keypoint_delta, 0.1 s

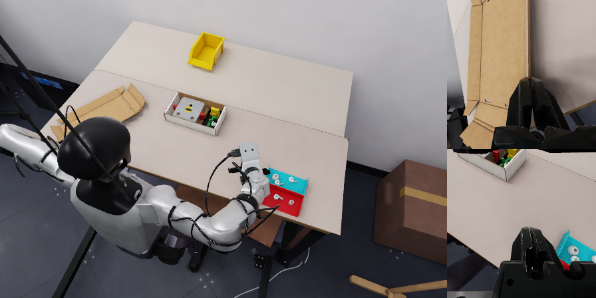R 63 800 412, -15 70 70, 98 0 20, 0. L -505 910 576, 14 65 74, 49 61 -62, 3. Camera 937, 0 86 50, 100 0 0

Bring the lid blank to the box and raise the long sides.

R500500500500500500500500500 L460500482549496482562502481
